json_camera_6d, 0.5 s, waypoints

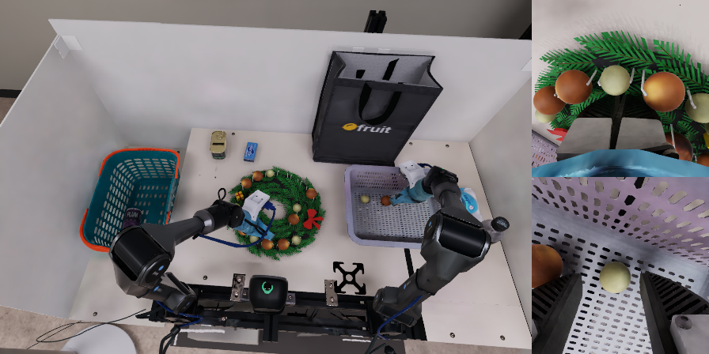R 471 75 1048, 4 27 96, 95 -32 5, 49. L -16 167 994, 35 31 88, -78 -42 46, 0. Camera 974, 1 -51 -86
{"right": {"position": [0.471, 0.075, 1.048], "rotation": [-0.318, -0.908, 0.271, 0.947, -0.316, 0.053], "gripper": 0.049}, "left": {"position": [-0.016, 0.167, 0.994], "rotation": [-0.513, 0.853, -0.099, -0.784, -0.418, 0.459], "gripper": 0.000}}

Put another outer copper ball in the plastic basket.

{"right": {"position": [0.438, 0.026, 0.962], "rotation": [-0.325, -0.910, 0.256, 0.945, -0.320, 0.063], "gripper": 0.056}, "left": {"position": [-0.030, 0.192, 1.001], "rotation": [-0.543, 0.819, -0.184, -0.786, -0.420, 0.453], "gripper": 0.000}}
